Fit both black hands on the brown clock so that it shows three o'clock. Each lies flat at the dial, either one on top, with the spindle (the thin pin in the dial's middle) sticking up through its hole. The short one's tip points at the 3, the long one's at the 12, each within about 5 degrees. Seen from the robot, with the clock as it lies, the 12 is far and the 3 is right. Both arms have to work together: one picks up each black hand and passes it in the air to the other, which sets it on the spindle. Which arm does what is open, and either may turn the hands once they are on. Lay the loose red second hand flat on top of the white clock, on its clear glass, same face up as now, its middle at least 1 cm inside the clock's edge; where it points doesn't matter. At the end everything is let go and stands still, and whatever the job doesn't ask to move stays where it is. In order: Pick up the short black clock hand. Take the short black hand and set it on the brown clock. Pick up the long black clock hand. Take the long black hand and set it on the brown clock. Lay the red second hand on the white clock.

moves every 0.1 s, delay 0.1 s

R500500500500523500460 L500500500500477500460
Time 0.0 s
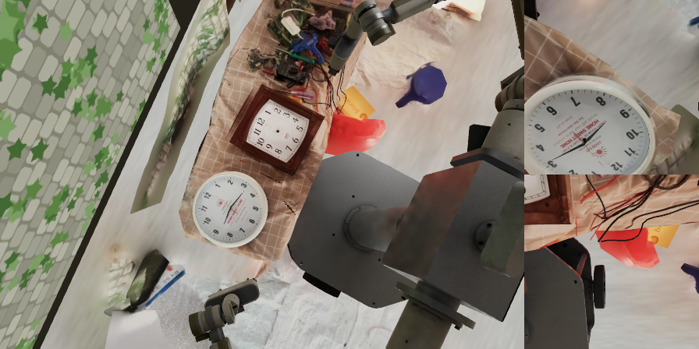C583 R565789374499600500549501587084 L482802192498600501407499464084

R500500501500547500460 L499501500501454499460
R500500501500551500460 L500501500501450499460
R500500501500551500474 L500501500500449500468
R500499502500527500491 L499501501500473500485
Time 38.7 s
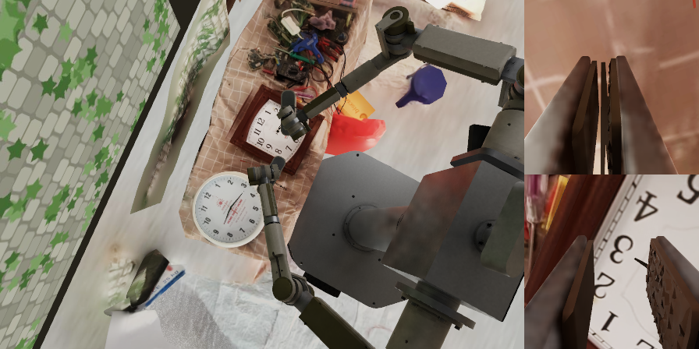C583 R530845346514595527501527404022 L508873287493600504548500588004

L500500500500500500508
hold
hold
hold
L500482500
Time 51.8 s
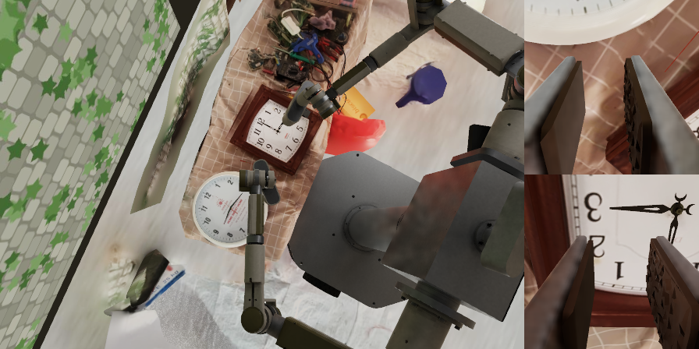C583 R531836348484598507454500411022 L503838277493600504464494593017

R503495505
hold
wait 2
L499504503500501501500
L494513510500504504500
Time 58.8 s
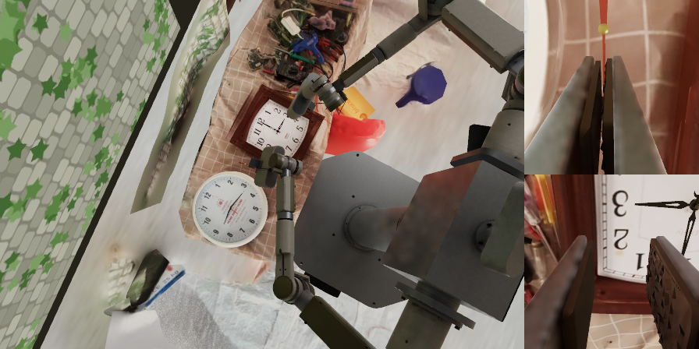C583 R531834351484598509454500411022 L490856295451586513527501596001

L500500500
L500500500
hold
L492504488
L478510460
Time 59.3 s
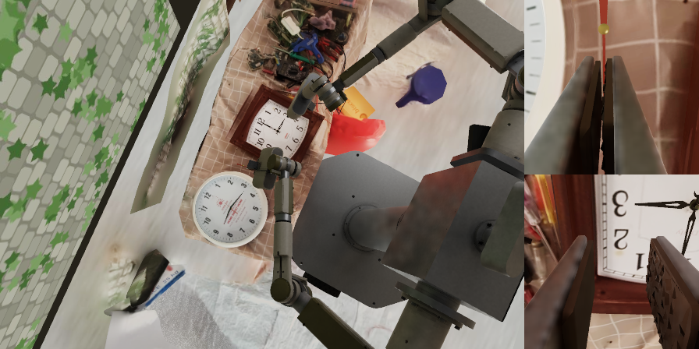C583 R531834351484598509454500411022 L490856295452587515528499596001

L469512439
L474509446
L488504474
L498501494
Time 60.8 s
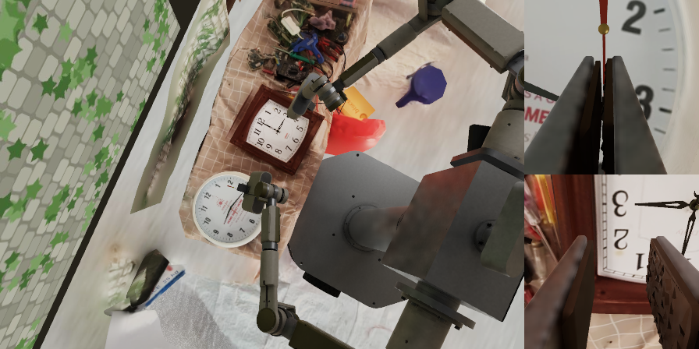C583 R531834351484598509454500411022 L481861275452587514527500596001

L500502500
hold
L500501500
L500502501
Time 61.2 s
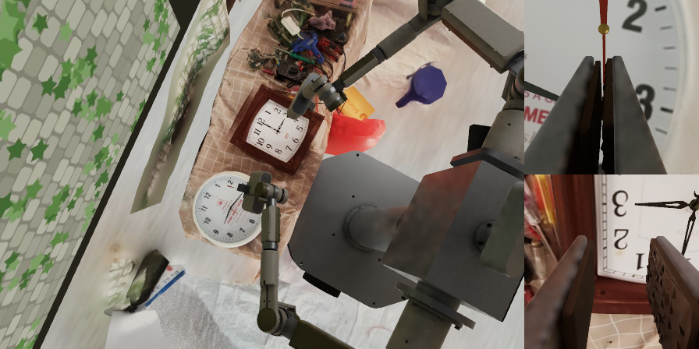C583 R531834351484598509454500411022 L481862275452587514527500596001

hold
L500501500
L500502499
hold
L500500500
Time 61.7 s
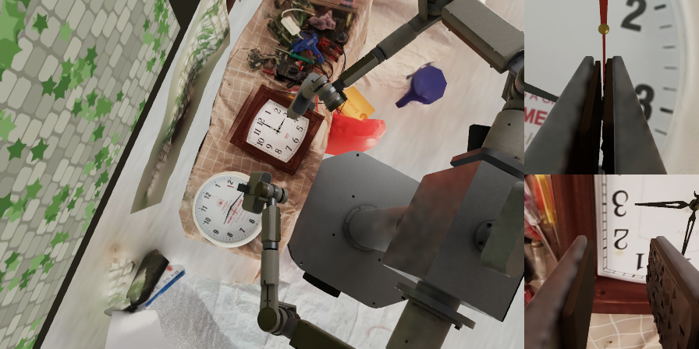C583 R531834351484598509454500411022 L481862275452586514527500596001

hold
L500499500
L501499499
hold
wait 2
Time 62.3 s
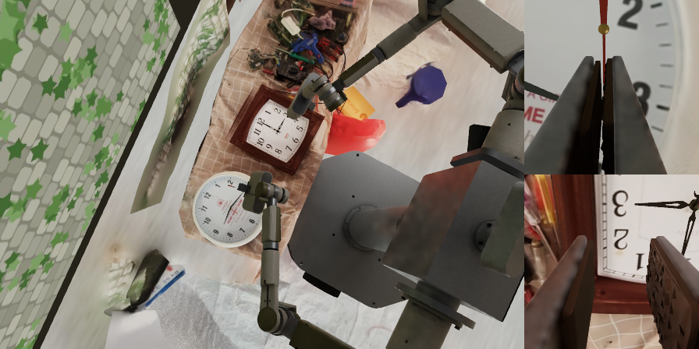C583 R531834351484598509454500411022 L481862275452586514528500596001

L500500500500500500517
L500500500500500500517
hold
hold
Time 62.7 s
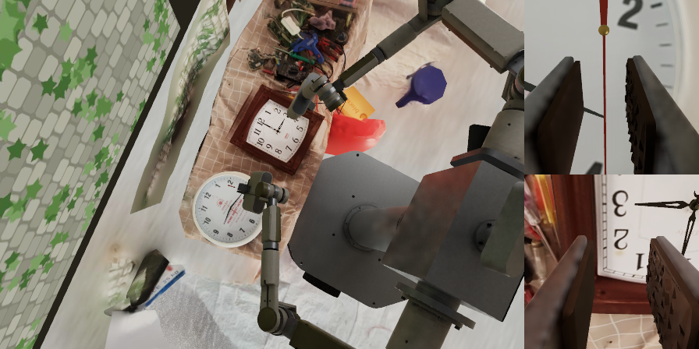C583 R531834351484598509454500411022 L481862275452586514528500596018

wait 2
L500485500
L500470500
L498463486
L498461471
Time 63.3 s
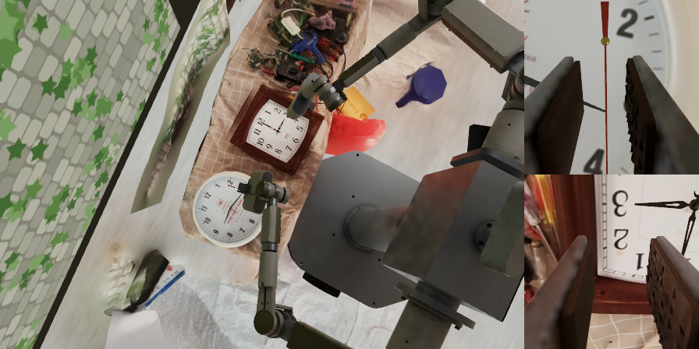C583 R531834351484598509454500411022 L482854274452587514528500596018

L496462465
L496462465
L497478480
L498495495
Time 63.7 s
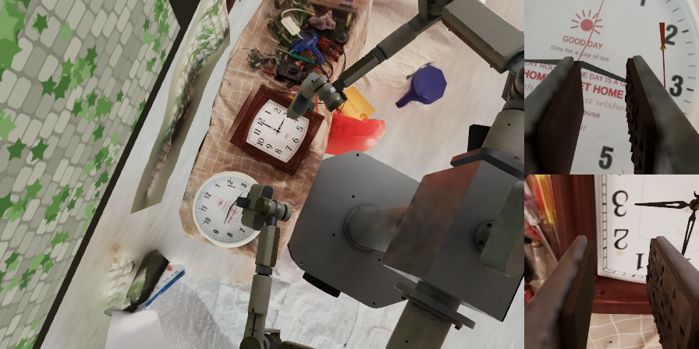C583 R531834351484598509454500411022 L481838261452587514528500596018

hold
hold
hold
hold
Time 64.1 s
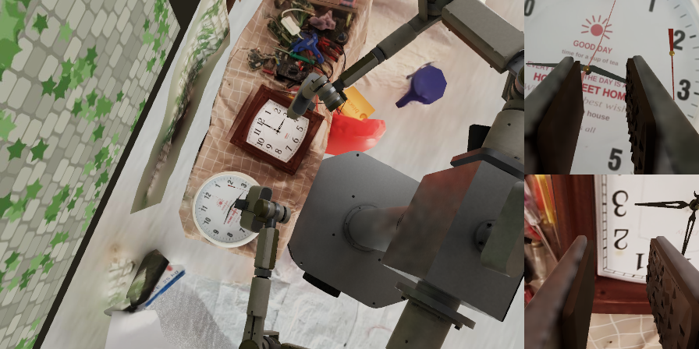C583 R531834351484598509454500411022 L481838260451586513527500596018

hold
hold
hold
hold
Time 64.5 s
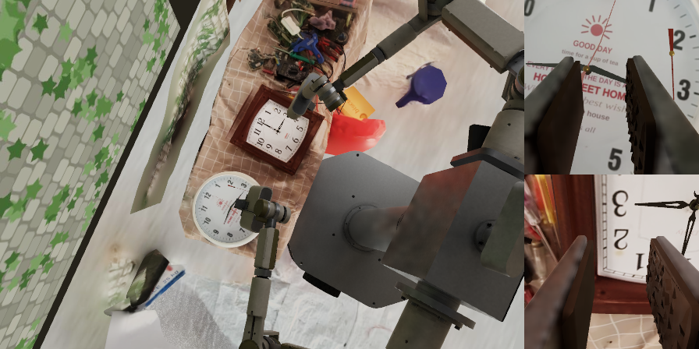C583 R531834351484598509454500411022 L481838260451586513527500596018

hold
hold
hold
hold
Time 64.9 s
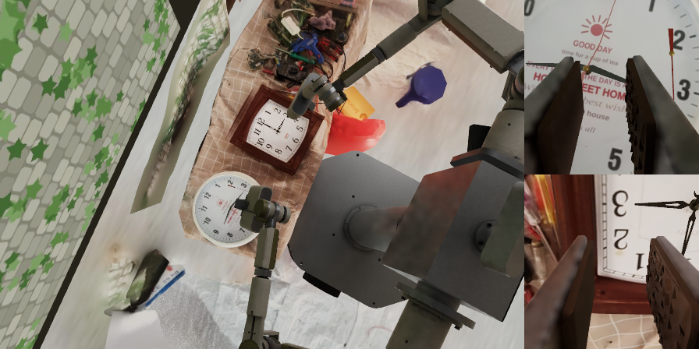C583 R531834351484598509454500411022 L481838260451586513527500596018

done
